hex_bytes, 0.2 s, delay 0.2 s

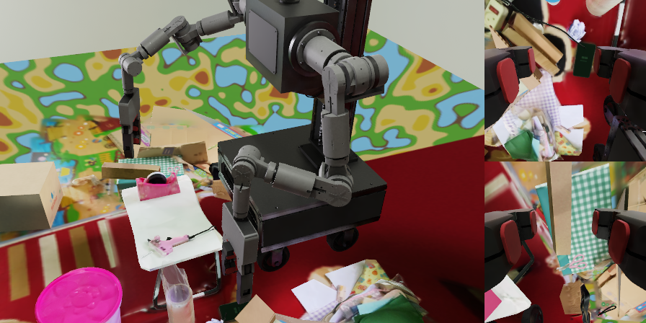R -526 1163 1813, -7 100 1, 9 0 100, 106. L -22 1165 988, -6 100 -2, -34 0 94, 106. Base. Camera 1435, 0 56 83, 100 0 0

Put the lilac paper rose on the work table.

80080080080080080001F8008008008008008000008637B77C8
